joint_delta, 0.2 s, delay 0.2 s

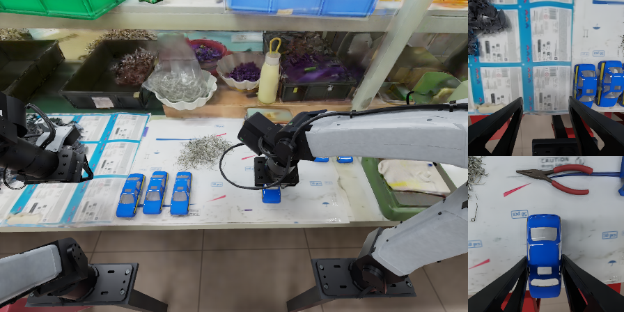R joints 48 88 53 -44 15 48, 229 -122 59, 31 -3 -95, -4 -100 2, 51. L joints 22 63 45 -54 8 20, 217 371 104, 33 -2 -94, 0 -100 2, 69. Camera -92 -7 552, 63 -3 -77, -2 -100 2

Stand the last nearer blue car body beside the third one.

R592605633463528590475 L492497497501497491501
